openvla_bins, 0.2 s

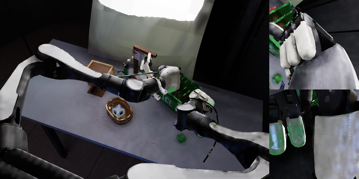R 200 82 945, -43 11 89, -83 35 -44, 15, tips 30 92 75, 35 55 79, 26 77 6, 42 73 -5, 58 70 -17. L 98 -36 957, -14 19 97, 96 -21 18, 14, tips 19 -89 70, 21 -52 84, 10 -74 11, 26 -74 1, 43 -74 -10. Camera 880, 0 -63 -77

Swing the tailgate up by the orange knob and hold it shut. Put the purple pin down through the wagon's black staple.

128 128 128 128 128 128 0 128 128 128 128 128 128 128 128 128 128 128 128 128 128 128 128 131 131 129 129 129 0 128 128 128 128 128 128 128 128 128 128 128 128 128 128 128
